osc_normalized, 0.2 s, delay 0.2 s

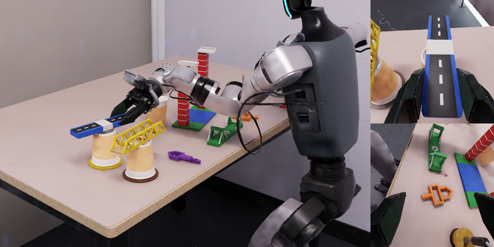R 202 -168 109, 9 85 -52, 92 12 37, 81. L 346 316 103, 17 89 -42, 98 -18 3, 36. Camera -489 1169 564, 55 -75 -37, -80 -60 1

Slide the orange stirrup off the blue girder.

[0.000, 0.000, 0.000, 0.000, 0.000, 0.000, -0.99, -0.002, -0.001, 0.001, 0.000, 0.000, 0.000, -0.39]
